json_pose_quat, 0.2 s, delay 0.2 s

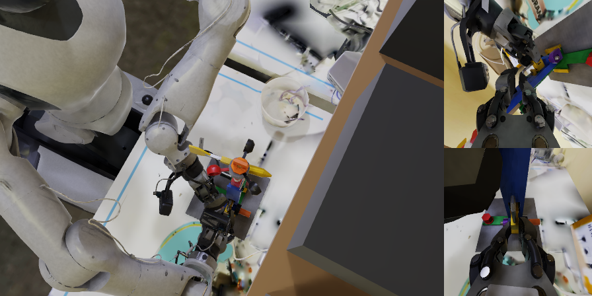R 454 -114 92, -2 93 -37, 100 2 -1, 14. L 428 -113 169, 73 -29 -62, -42 53 -74, 2. Camera 508 -254 1199, -13 26 -96, 90 44 0
{"right": {"position": [0.454, -0.114, 0.092], "rotation": [0.403, -0.582, -0.589, -0.390], "gripper": 0.014}, "left": {"position": [0.428, -0.113, 0.169], "rotation": [0.303, -0.369, 0.821, -0.314], "gripper": 0.002}}

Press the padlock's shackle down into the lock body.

{"right": {"rotation": [0.403, -0.582, -0.590, -0.389], "gripper": 0.000}, "left": {"position": [0.441, -0.112, 0.166], "rotation": [0.305, -0.377, 0.816, -0.315], "gripper": 0.001}}
